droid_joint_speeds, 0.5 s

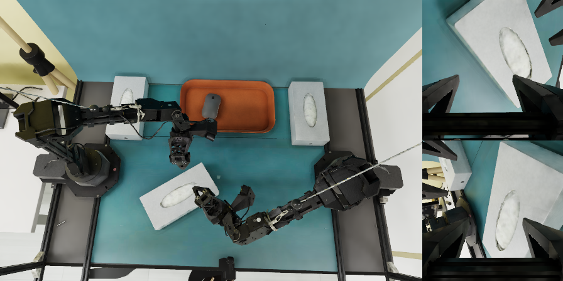R joints 29 28 1 115 -64 14, -90 54 121, 63 56 -55, -34 -44 -83, 64. L joints 19 3 20 -29 72 29, 21 110 142, -45 -11 -89, -89 1 45, 65. Camera -214 18 1021, 33 1 -95, 3 -100 0

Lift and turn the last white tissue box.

[0.01, 0.29, -0.54, 0.29, -0.26, -0.09, 0.00, 0.09, -0.10, 0.30, -0.31, -0.05, -0.19, 0.01]
